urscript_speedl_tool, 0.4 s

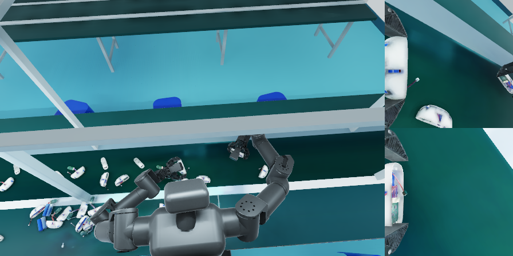R 264 1330 630, 1 100 -1, -86 1 51, 96. L -89 1291 532, 53 69 49, 37 33 -87, 96. Camera 1388, -2 84 54, 100 2 0

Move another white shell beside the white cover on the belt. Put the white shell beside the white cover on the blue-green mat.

speedl(in_tool([0.054, 0.073, -0.011, -0.01, 0.01, -0.98]), a=5) # right
rq_move(63) # right
speedl(in_tool([-0.101, 0.101, -0.178, 0.11, -0.28, 0.94]), a=5) # left
rq_move(64) # left
